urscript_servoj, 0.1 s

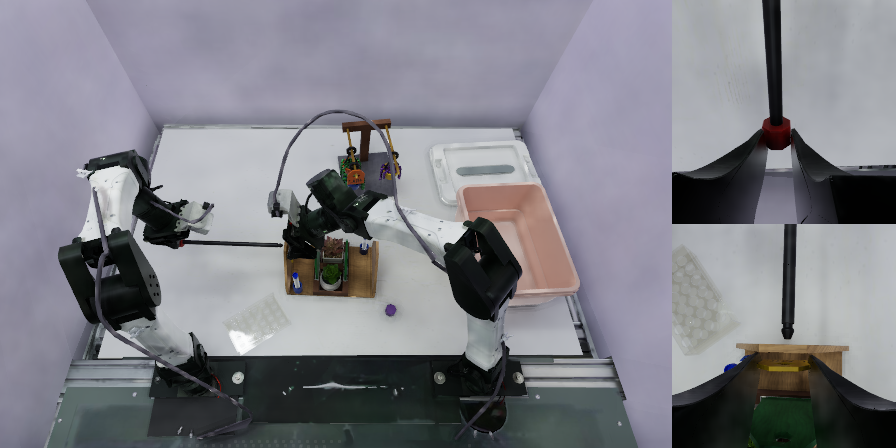R joints 47 109 82 -20 -34 -25, 267 105 123, -2 80 -60, 100 -3 -8, 41. L joints 17 97 82 -82 19 112, 281 368 125, -2 -35 -94, -100 5 0, 22. Camera -174 6 948, 52 0 -86, 0 -100 0
servoj([0.8239, 1.9078, 1.4329, -0.3461, -0.5938, -0.4306]) # right
rq_move(141) # right
servoj([0.2944, 1.7015, 1.4318, -1.4344, 0.3387, 1.9521]) # left
rq_move(195) # left

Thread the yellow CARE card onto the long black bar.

rq_move(255) # right
servoj([0.2616, 1.6881, 1.4185, -1.4248, 0.3296, 1.9264]) # left
rq_move(255) # left
